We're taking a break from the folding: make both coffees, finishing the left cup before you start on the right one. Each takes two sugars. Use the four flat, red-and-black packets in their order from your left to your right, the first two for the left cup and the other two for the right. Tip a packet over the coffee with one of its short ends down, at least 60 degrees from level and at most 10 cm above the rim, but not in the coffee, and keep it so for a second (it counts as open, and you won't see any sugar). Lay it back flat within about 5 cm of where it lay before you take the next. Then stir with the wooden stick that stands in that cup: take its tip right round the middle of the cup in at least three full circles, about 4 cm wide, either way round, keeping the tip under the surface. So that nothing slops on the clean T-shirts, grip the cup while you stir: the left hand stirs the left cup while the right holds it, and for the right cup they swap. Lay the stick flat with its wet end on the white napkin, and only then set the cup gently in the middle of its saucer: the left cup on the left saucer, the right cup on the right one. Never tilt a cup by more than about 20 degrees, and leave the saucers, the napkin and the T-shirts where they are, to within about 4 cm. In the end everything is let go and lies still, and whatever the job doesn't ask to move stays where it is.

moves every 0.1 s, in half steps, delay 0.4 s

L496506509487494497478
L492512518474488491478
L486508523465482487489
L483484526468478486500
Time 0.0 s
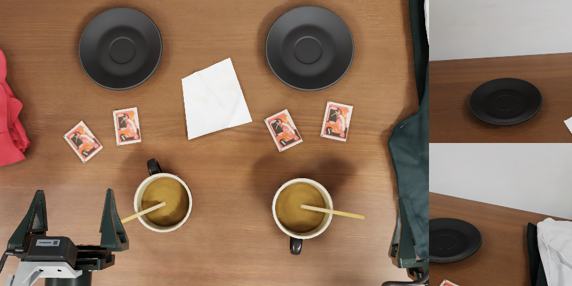C583 R561629246486509599598484515092 L443630247500509600600503500092

L481480526470474486500
L481486526470474484500
L481488526470474484500
L482486530470474484500
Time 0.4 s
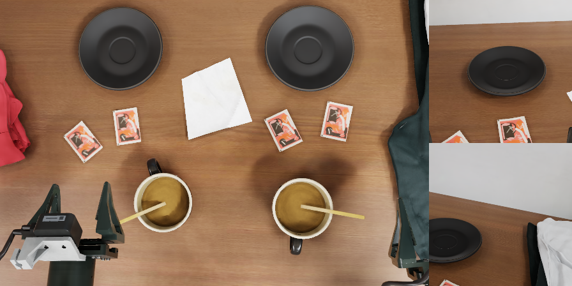C583 R561629246486509599598484515092 L443636249496528596600501504071

L484484532472474483500
L485486534472474483500
L485486534472474485500
L485486536472474485500
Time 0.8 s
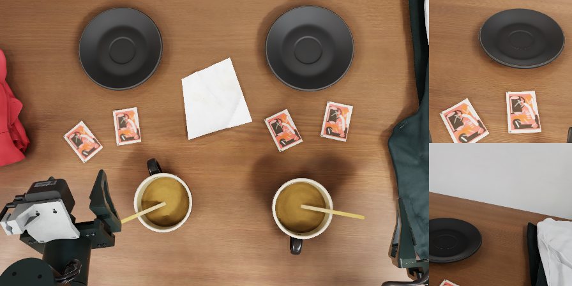C583 R561629246486509599598484515092 L440638252487553584599497517071

L483486536472474485500
L482486539472474485500
L484488538474474485500
L488488541474474485500
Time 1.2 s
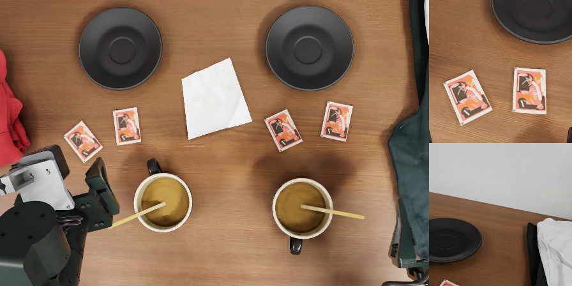C583 R561629246486509599598484515092 L439640255484570570596496526071

L492486532485482489500
L494488532487484488500
L493488526485484489500
L494492532485484489500
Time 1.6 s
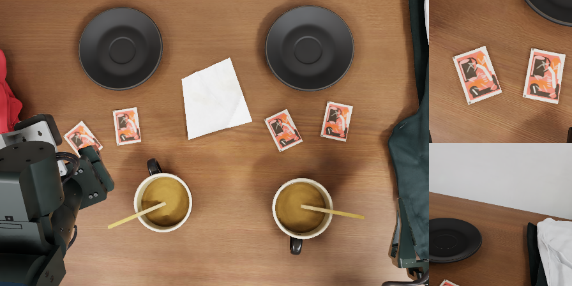C583 R561629246486509599598484515092 L437642259480587546592499540071

L494494532485484489500
L494494530485484489500
L494494530485484489500
L496494528490486490500
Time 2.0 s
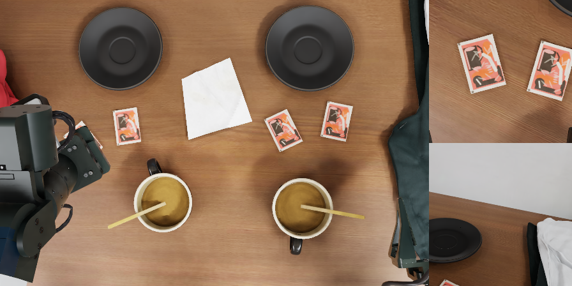C583 R561629246486509599598484515092 L436643262481592533589501547071

L499492523496490493500
L499490516501494496500
L499490513504496497500
L499490513
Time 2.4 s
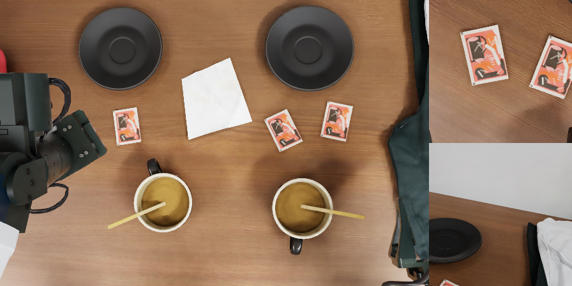C583 R561629246486509599598484515092 L435644264483596521585504552071

L499492513
L498494511
L499498506
hold
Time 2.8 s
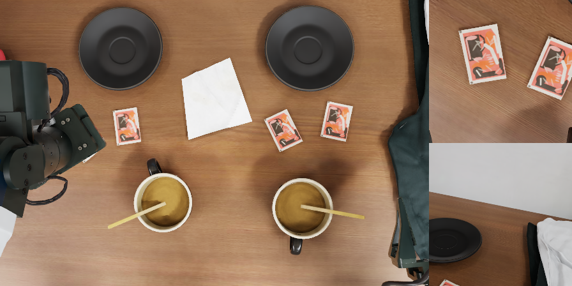C583 R561629246486509599598484515092 L435643265484597520585503553071

hold
hold
hold
L490528502495496497507
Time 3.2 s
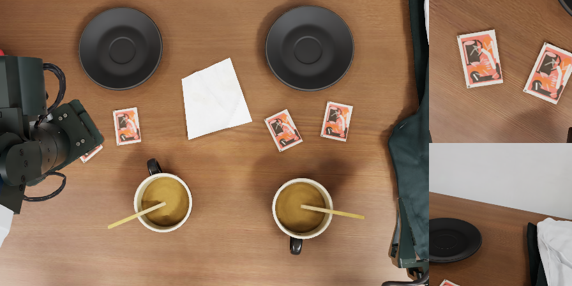C583 R561629246486509599598484515092 L435643266485597521584502554070

L480556504490492492507
L478568505488492490505
L481580498483492489500
L484588493483492489500
L485586489481494490500
L486590482481494490500
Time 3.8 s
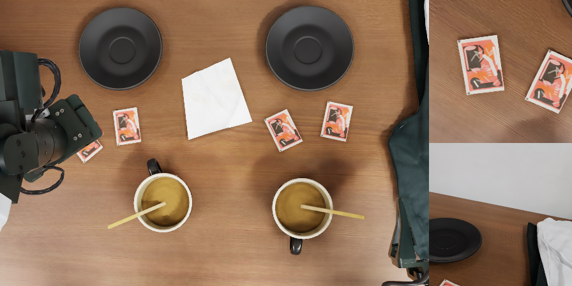C583 R561629246486509599598484515092 L432648268486597518581501558077

L489584486483494489500
L492580483486496491500
L498558480488498492500
L502550479491500494500
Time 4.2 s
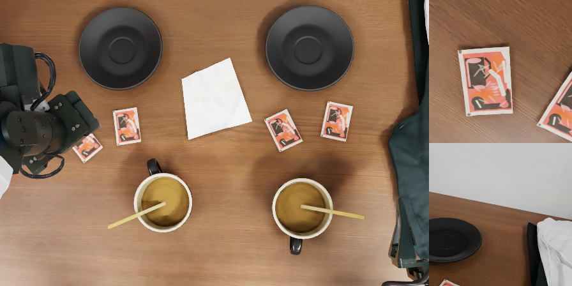C583 R561629246486509599598484515092 L428658270490599512578501562077

L503546483493502495500
L504548481491502498500
L505546476489502498500
L503540477491502498500
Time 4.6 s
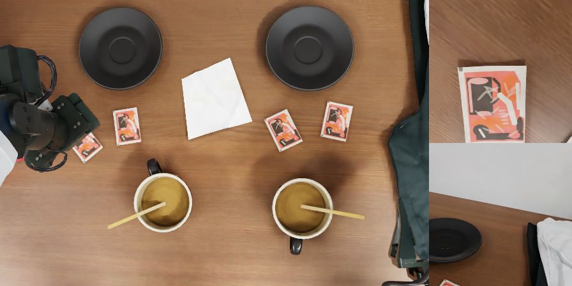C583 R561629246486509599598484515092 L426668271493600507576501565077

L504536479493502497500
L503534477493502497500
L505536476493502497500
L507536476491504498500
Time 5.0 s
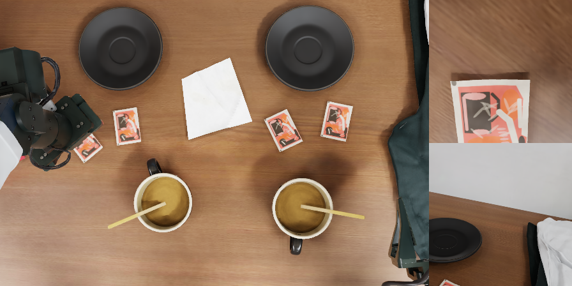C583 R561629246486509599598484515092 L425673271494600506575501566077

L507530476491504498500
L505524476494504499500
L506518478
L506518478494502499500
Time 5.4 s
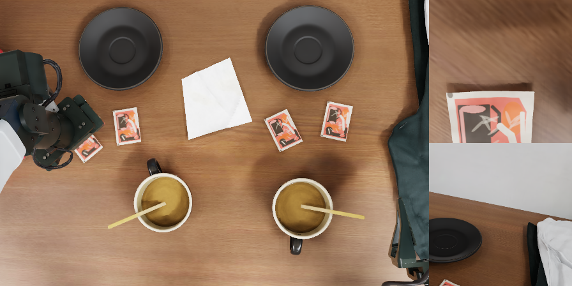C583 R561629246486509599598484515092 L425675271494600506575500566077

L506516478494502499500
L506514480494504499500
L505512483
L504508491
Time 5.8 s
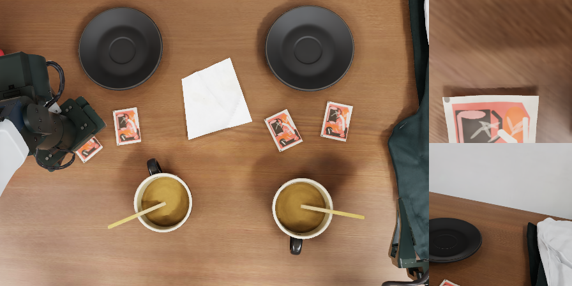C583 R561629246486509599598484515092 L425677271495600505575501566077

L504508491
L504504491498502498460
L504502491498502498460
L502502489496502501470
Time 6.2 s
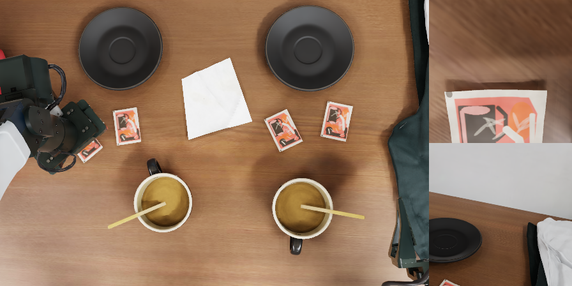C583 R561629246486509599598484515092 L426677269495600504575501566077

L500500492496502501484
L506476489509508506484
L510450488523514512484
L511426483532518516490
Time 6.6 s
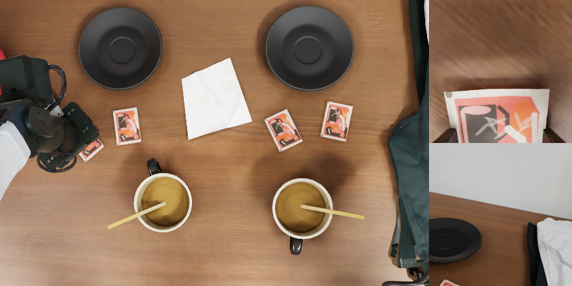C583 R561629246486509599598484515092 L426677269496600504576500566045

L512408498541522520490
L520412496543524522490
L527426484539524522490
L539442471535524521490
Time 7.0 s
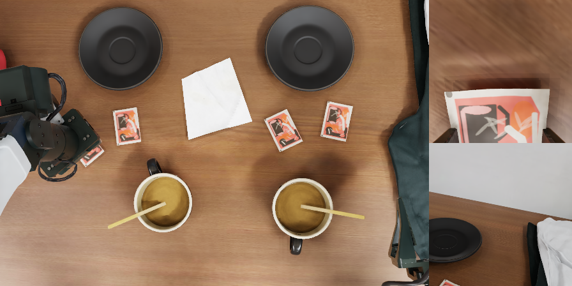C583 R561629246486509599598484515092 L427674266494599512578497563044

L544448466537522521490
L548452463537520521490
L547452461537518523490
L546454464537518523490
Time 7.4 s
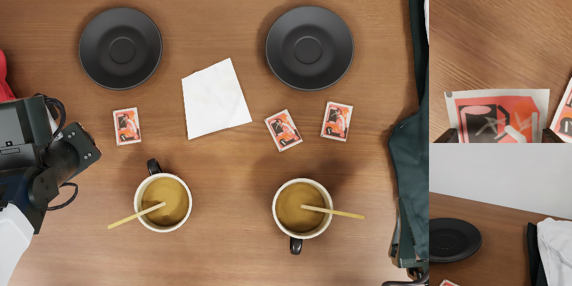C583 R561629246486509599598484515092 L432662265489592537585490551044

L543454462539516522490
L541458463539514520490
L541460463541512520490
L541466463541510520490
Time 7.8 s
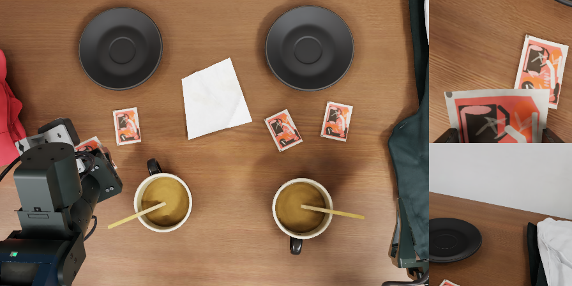C583 R561629246486509599598484515092 L442656258488581557593489536044

L541472461541508520490
L533476462539504518490
L522478469536500515490
L512478477533496511490
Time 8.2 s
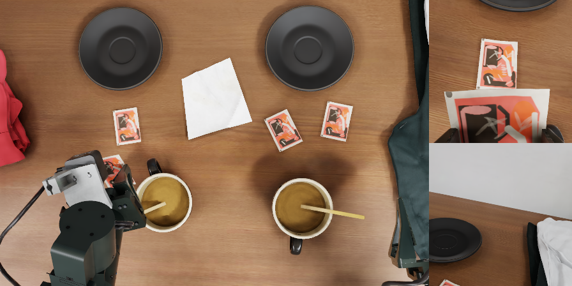C583 R561629246486509599598484515092 L451651253490568573597490522043

L499484486522492510490
L497484486518492508490
L499484488520494506490
L504484489519496504490
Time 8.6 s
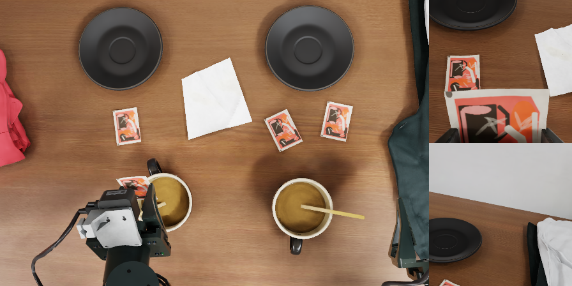C583 R561629246486509599598484515092 L461648246496549587600495508043

L502486489517496505490
L502486489515496503490
L502488489515496503490
L502486491515496501490
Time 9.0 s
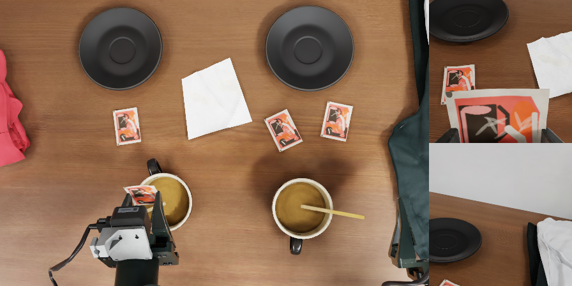C583 R561629246486509599598484515092 L463647244495542591600498506043

L498488492513496501490
L495492495509494502490
L493492497508494500490
L494492499506494499490
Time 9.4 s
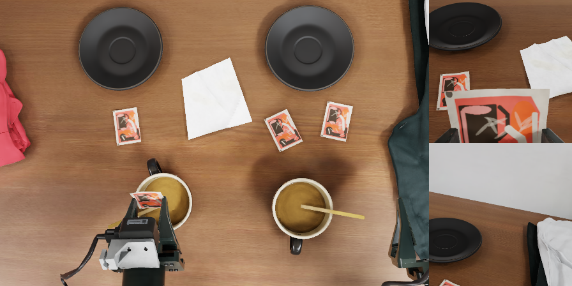C583 R561629246486509599598484515092 L465646243497537593600500504044

L494496499504496499490
L494496499
L493496497
L496496499
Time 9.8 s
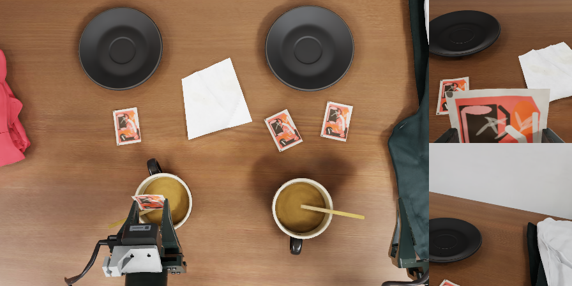C583 R561629246486509599598484515092 L465645242496534594600501504044

L498496498
hold
hold
hold
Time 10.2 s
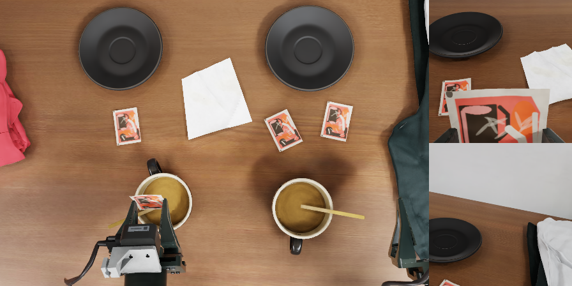C583 R561629246486509599598484515092 L465645242495533594600500505044

hold
hold
hold
hold
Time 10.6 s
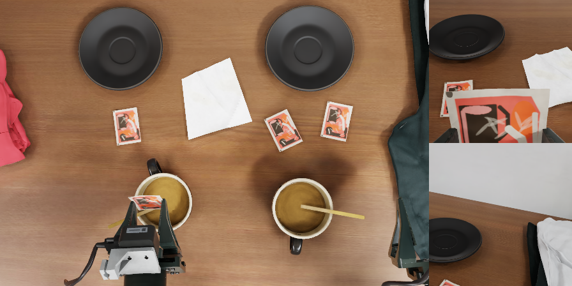C583 R561629246486509599598484515092 L465645242494533594600500506044

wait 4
L479506515487494495490
L459510529473486489490
L453506540465484481490
L468492550466488472490
L474494550465492471490
L476500550464494473490
L478504550464496473490
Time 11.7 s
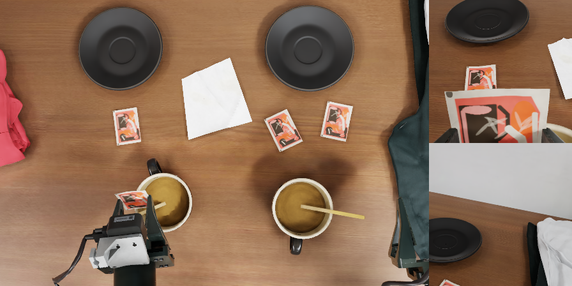C583 R561629246486509599598484515092 L456648244483544588598502517044

L476506552466494472490
L474510552466494472490
L472512553468492474490
L470514553468492474490
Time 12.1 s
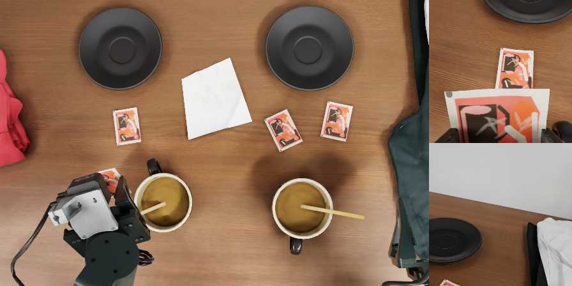C583 R561629246486509599598484515092 L446651250478565573595497531043

L467512558470490476490
L463512559470488476490
L459514560473486477490
L463520557473486477490
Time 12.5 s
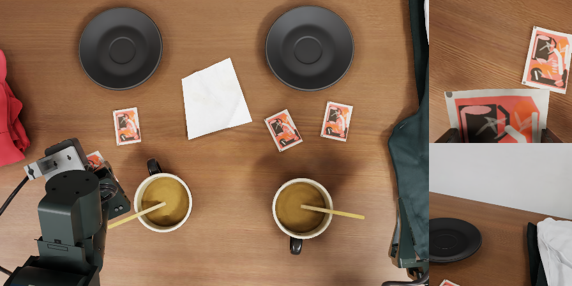C583 R561629246486509599598484515092 L440656255479581554591496541043

L464526554473484479490
L473536547473484479490
L480540539475484481490
L486532532484486483490
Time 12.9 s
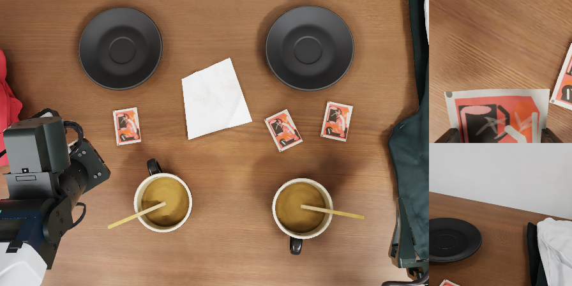C583 R561629246486509599598484515092 L431662261484594529585498553043

L492528528491488488490
L493522526496490491490
L494522522498490490490
L494518520498492492490
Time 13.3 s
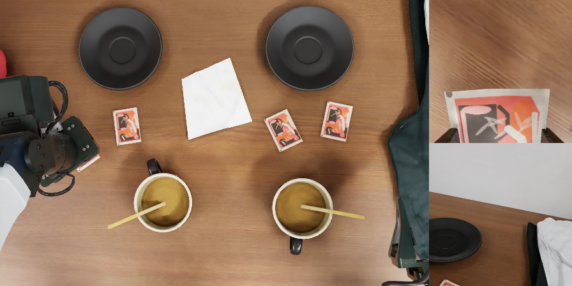C583 R561629246486509599598484515092 L428669265490599510580502559043

L494516518498492492490
L492514520498494492490
L492514520500494492490
L492514520501494494490
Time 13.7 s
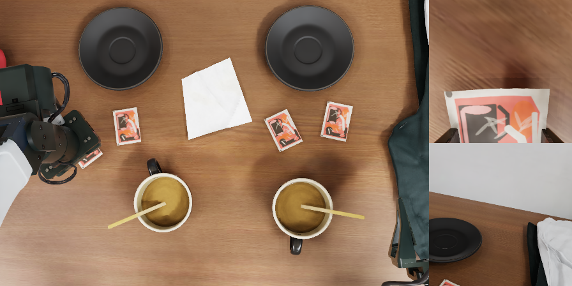C583 R561629246486509599598484515092 L427674266492600505578503562043

L496510519501494494490
L496506519501494496490
L496500519503496495490
L496498519503496495490
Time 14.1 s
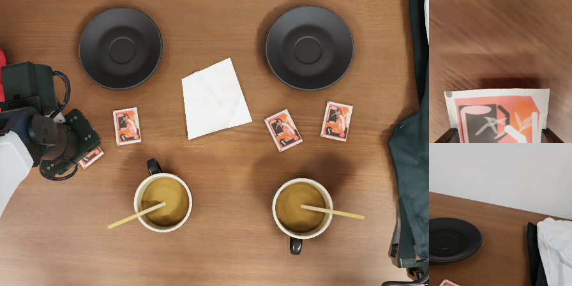C583 R561629246486509599598484515092 L427676266493600502578504563043

L496498519505496495490
L496498519505496495490
L496500511
L497500507
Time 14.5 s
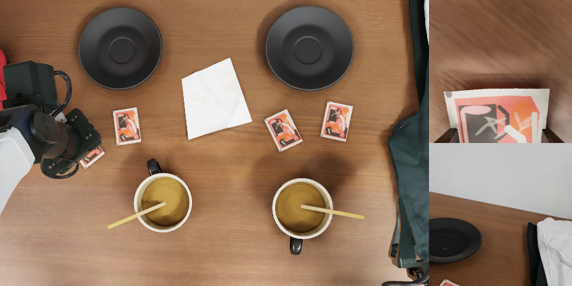C583 R561629246486509599598484515092 L427677266493600502577504564044

L499500504
hold
hold
hold
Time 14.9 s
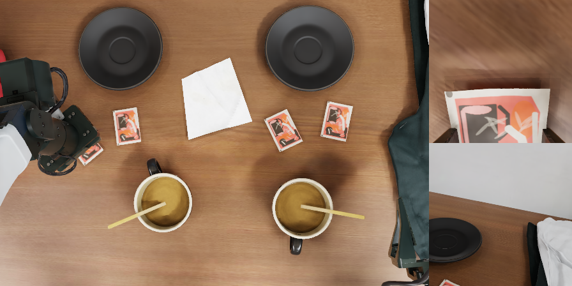C583 R561629246486509599598484515092 L426677268495600503576502565044

hold
L500500500500500500535
L500500502500500500534
L502476502504502501522
L505454503509506502500
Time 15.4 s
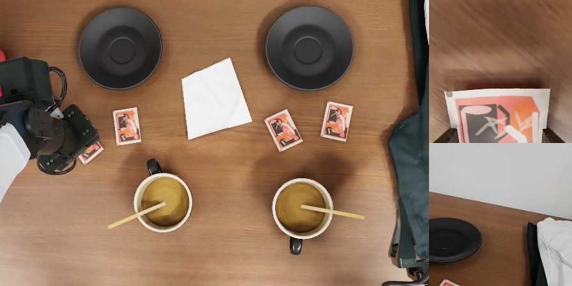C583 R561629246486509599598484515092 L426677268495600503576502565044

L518446508509516502500
L532442518511526502500
L548458525509540502500
L562472524504548501500
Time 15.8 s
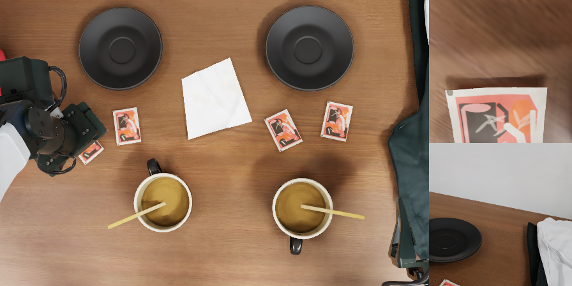C583 R561629246486509599598484515092 L426677268495600502576502565077

L566480523502554502500
L566484523500556500500
L563496519498554500500
L561506516494552501500
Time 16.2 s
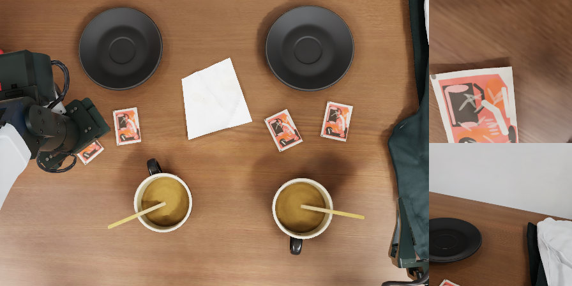C583 R561629246486509599598484515092 L431671270495600506584501555077

L544510507494540501500
L531516504496530501500
L523520501498522500500
L522524499498520500500
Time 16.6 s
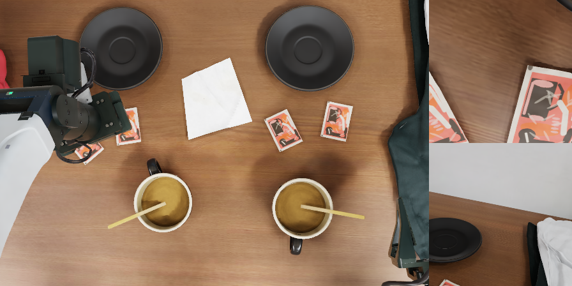C583 R561629246486509599598484515092 L440670275497600507595501532077

L521520502498518500500
L518518496498514498500
L513520495498510498500
L513520495500508498500
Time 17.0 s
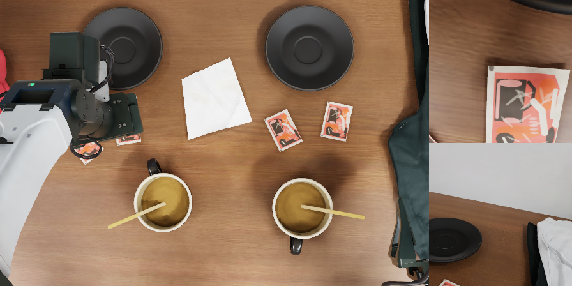C583 R561629246486509599598484515092 L443673275497600505598502522077

L511524492498508500500
L511526485496508501500
L510524480494508499500
L510520478494508499500
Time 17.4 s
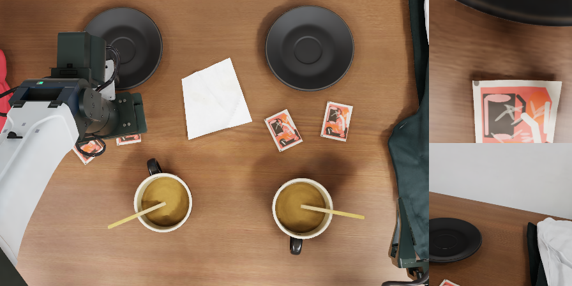C583 R561629246486509599598484515092 L444674276498600506598501519077

L510516478494506499500
L510516480494506501500
L510516478494506501500
L510516478494506501500
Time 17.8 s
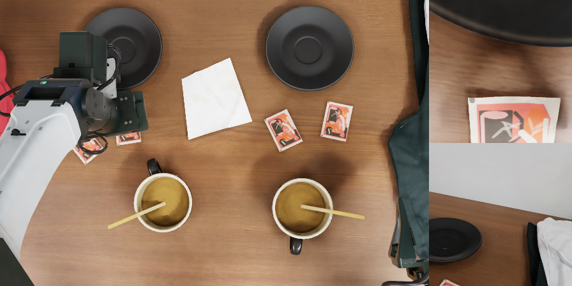C583 R561629246486509599598484515092 L444676278498600507598501519077

L508512482494506501500
L505504493
L503502495
L503502495
L503502495498502500460
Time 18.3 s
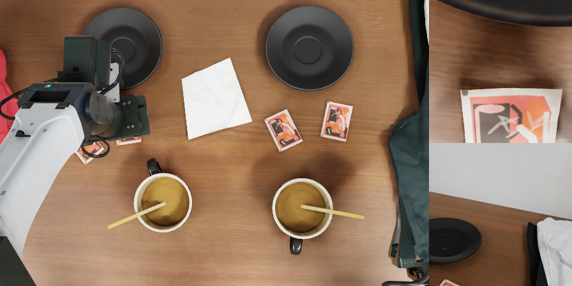C583 R561629246486509599598484515092 L445677275498600505598501517077

L503502495498502500460
L501502496498500500471
L499502496498500500484
L497502496498500500485
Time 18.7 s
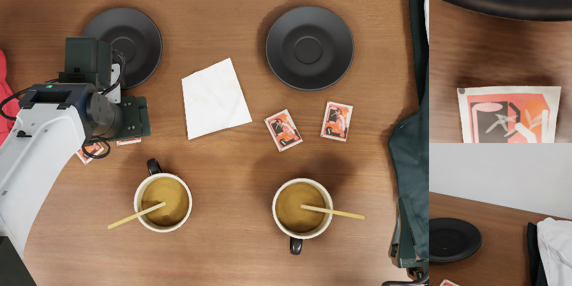C583 R561629246486509599598484515092 L445677275498600505599501517067

L497502496498500500485
hold
L500474498515500501490
L500444498529502502490
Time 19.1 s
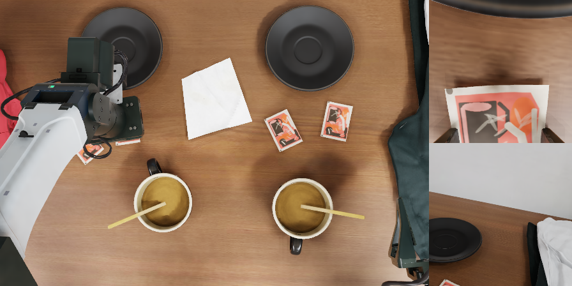C583 R561629246486509599598484515092 L446678275498600505599501516044

L501418496540502504490
L500394510550502506490
L501386514557502507490
L503394504553502507490
L509412484551502508490
L514424470551502508490
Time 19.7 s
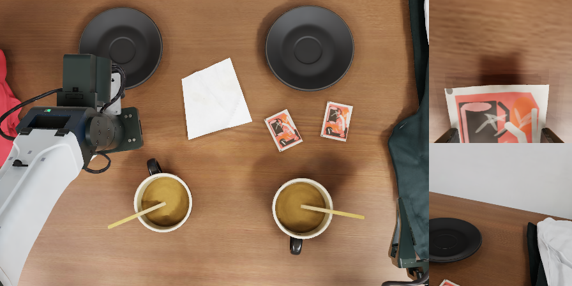C583 R561629246486509599598484515092 L447671273498598520599499514043

L521434455550500506490
L524438450550498506490
L524442448550496506490
L521444446550494504490
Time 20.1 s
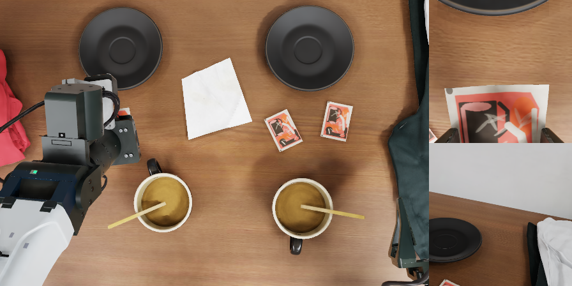C583 R561629246486509599598484515092 L449659270497589546599498510043

L519450445550492504490
L519454445552490503490
L514462448549488502490
L505470456545484501490
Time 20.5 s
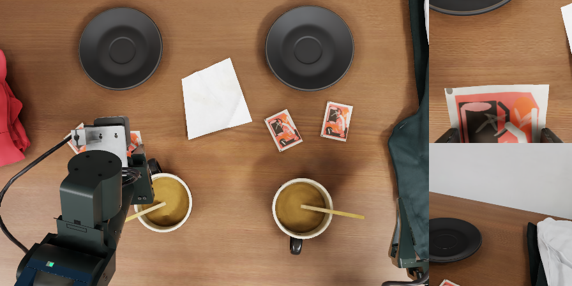C583 R561629246486509599598484515092 L456652260498575567600500504043

L497472468539482500490
L488474484528482498490
L487472488526482497490
L491474488525486495490
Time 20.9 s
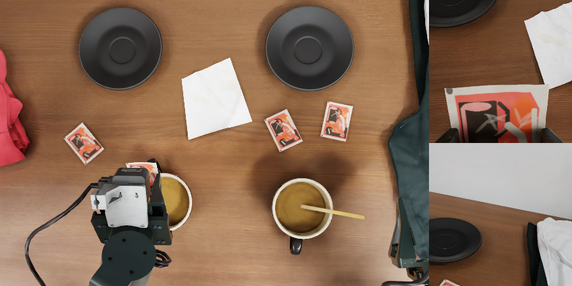C583 R561629246486509599598484515092 L463650249500557582600501499043

L497476484523488495490
L494478489522488495490
L494476491521488494490
L494476491519488494490
